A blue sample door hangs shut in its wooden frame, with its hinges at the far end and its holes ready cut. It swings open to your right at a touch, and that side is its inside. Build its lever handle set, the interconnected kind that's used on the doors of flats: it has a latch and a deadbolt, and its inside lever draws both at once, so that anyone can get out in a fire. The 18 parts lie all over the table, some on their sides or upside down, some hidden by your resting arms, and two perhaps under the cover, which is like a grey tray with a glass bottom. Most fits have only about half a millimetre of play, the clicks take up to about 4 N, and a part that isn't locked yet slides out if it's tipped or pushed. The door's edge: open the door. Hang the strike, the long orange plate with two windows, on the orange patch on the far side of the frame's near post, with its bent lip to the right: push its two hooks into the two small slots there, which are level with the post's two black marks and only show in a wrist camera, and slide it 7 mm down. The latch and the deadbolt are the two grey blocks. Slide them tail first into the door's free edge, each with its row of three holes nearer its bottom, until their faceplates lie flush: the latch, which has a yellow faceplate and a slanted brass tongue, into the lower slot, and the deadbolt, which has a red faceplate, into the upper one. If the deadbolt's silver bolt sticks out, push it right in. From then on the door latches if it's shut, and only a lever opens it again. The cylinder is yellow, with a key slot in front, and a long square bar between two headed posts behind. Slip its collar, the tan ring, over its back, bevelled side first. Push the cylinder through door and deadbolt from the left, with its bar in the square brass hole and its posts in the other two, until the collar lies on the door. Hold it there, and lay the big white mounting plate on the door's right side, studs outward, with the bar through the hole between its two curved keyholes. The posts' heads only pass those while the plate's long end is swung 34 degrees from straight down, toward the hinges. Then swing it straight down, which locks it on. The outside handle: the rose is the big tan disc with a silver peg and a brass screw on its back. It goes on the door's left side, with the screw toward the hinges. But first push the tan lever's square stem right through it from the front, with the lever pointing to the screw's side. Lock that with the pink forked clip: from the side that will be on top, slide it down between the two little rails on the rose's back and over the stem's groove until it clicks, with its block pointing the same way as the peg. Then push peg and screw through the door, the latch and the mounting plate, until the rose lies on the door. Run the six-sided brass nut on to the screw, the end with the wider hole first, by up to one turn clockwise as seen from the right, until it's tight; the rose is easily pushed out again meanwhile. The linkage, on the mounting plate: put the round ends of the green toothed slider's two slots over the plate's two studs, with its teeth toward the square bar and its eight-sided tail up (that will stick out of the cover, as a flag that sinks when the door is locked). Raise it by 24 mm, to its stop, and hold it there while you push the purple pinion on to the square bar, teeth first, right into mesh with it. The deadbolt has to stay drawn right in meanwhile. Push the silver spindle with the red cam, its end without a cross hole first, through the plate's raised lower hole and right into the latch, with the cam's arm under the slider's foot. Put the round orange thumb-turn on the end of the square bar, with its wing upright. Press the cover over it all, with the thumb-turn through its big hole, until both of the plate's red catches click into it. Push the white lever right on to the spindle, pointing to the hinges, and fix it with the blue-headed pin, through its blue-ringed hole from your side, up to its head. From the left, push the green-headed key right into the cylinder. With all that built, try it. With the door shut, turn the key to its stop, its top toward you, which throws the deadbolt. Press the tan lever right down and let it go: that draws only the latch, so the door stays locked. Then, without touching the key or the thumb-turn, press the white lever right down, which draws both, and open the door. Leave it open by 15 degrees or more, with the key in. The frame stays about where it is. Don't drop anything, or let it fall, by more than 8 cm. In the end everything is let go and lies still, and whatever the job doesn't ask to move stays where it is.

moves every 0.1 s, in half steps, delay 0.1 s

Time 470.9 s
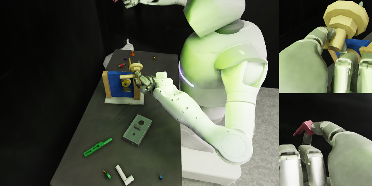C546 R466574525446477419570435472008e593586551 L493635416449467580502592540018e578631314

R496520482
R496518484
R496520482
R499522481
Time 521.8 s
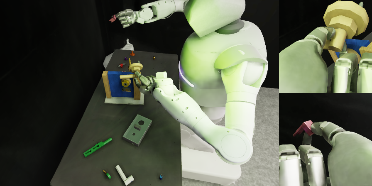C546 R461595502446476419571435472007e585589549 L493635416449467580502592540017e578631314

R509486515
R505478514
R502474515
R502474515
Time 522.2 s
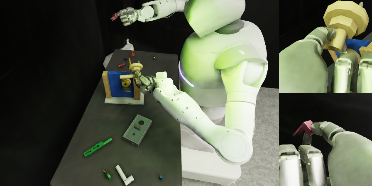C546 R463593505446477419570434472007e587590550 L493635416449467580502592540017e578631314

R503474513
R503478511
R503478513
R502476515
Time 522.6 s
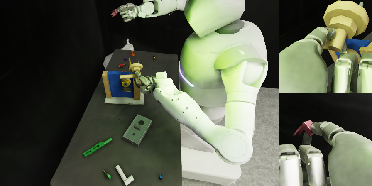C546 R464588508446477419570434472007e589589550 L493635416449467580502592540017e578631314

R502474515
R503474513
R503474513
R501478513
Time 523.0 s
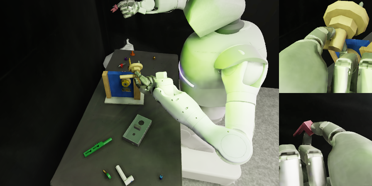C546 R464582510446477419570435472007e590589550 L493635416449467580502592540017e578631314

R501478513
R503476513
R503474513
R503474513
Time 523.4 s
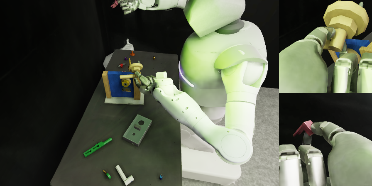C546 R464578513446477419570435472007e590589551 L493635416449467580502592540017e578631314

R502474515
R503476513
R503476513
R503476513
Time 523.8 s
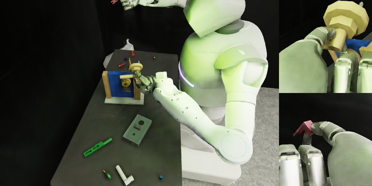C546 R465572516446477419570435472007e591588551 L493635416449467580502592540017e578631314

R503474513
R503474513
R501474513
R501478513
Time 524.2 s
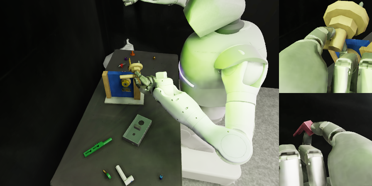C546 R465568518446477419570435472007e591588550 L493635416449467580502592540017e578631314

R503478511
R503476513
R501474513
R501474513
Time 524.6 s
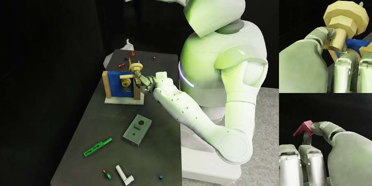C546 R466562522446477419570435471007e591587550 L493635416449467580502592540017e578631314

R503474511
R503476511
R503476511
R501476513
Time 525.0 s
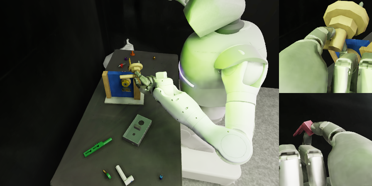C546 R466557524446477419570435471007e590585550 L493635416449467580502592540017e578631314

R501474513
R503474513
R503474513
R502480509
